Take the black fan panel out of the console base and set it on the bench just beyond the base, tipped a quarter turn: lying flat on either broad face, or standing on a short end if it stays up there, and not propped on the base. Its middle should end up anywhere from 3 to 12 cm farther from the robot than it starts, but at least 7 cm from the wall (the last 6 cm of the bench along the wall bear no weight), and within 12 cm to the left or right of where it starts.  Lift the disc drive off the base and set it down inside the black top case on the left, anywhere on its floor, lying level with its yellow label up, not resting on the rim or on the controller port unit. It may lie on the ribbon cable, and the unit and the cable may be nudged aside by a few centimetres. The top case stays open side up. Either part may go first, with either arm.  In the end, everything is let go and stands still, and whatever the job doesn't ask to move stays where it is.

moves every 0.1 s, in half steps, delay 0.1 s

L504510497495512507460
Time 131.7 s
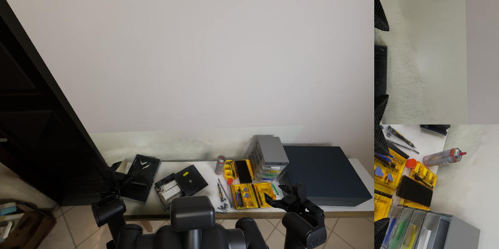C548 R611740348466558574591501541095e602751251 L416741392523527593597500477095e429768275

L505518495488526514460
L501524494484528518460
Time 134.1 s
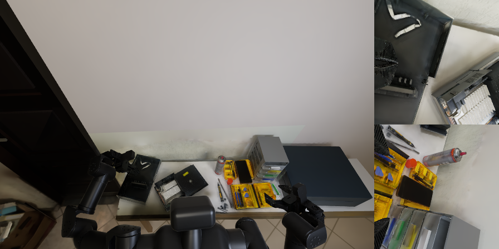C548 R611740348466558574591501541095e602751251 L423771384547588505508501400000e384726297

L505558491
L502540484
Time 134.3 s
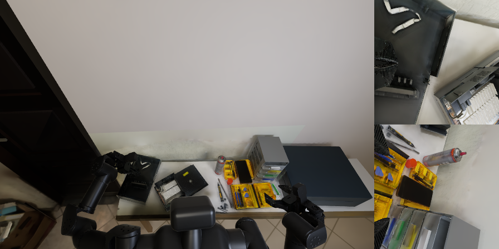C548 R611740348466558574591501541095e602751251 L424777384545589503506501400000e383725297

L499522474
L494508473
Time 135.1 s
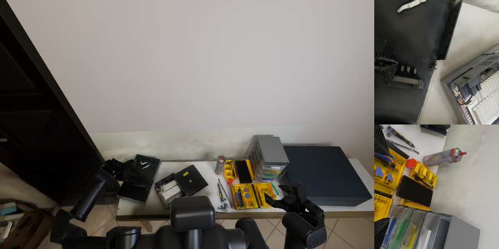C548 R611740348466558574591501541095e602751251 L422781374545589503507500400000e378719288

L505458505499498496500
L525430507503486490514
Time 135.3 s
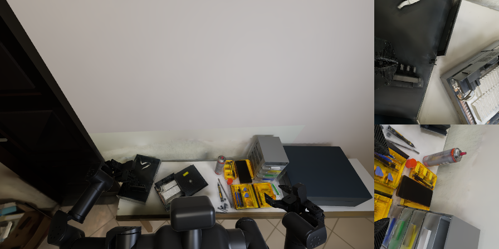C548 R611740348466558574591501541095e602751251 L422779372546589502507499400000e377718286

L544412500506476483505
L553438491506474485508
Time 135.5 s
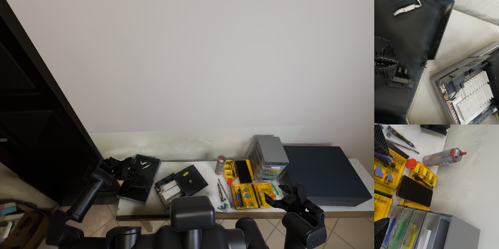C548 R611740348466558574591501541095e602751251 L426770373551586507514500401004e376716286

L561472488505476489505
L558490482501482492500e502514488
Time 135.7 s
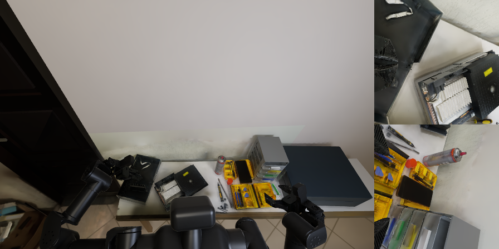C548 R611740348466558574591501541095e602751251 L432764373554583515524501403006e375713283

L561490486501482492509e507530493
L569490489503478490508
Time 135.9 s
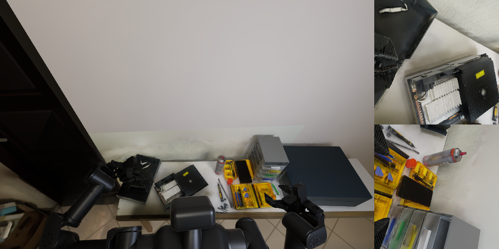C548 R611740348466558574591501541095e602751251 L437763372555581519532501405010e375714282

L565490487503482492506
L541494491503490496500
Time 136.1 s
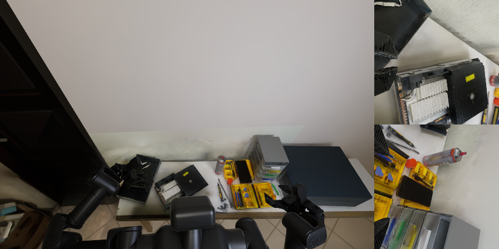C548 R611740348466558574591501541095e602751251 L444763371556579525540500408015e376718282

L533494494503492496509
L533494494501490494509
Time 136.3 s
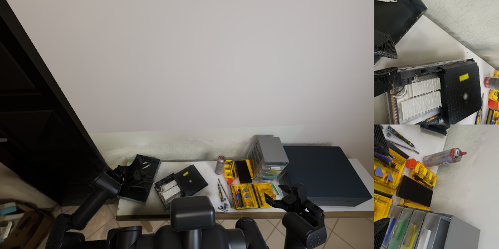C548 R611740348466558574591501541095e602751251 L448762370556578528543501410017e378722282

L535494493501490494507
L528494496501492496500
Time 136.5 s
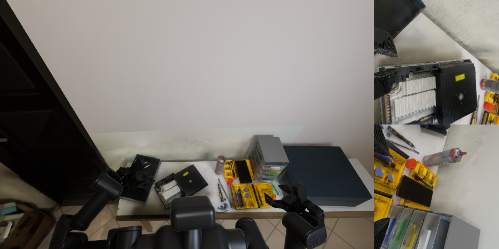C548 R611740348466558574591501541095e602751251 L451762370557577530547500412023e379725283

L524492497504494497500
L518494498
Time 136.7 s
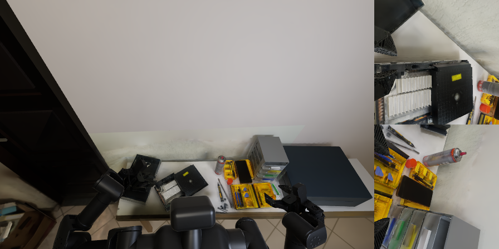C548 R611740348466558574591501541095e602751251 L454762369556576532550500413024e381728284

L518494498502496498500
L516494500501496496500
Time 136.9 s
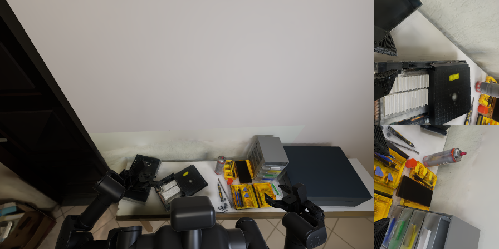C548 R611740348466558574591501541095e602751251 L455761369556576534551500414025e382730284

L518494498501496496500e503504506
L512498498e499496504
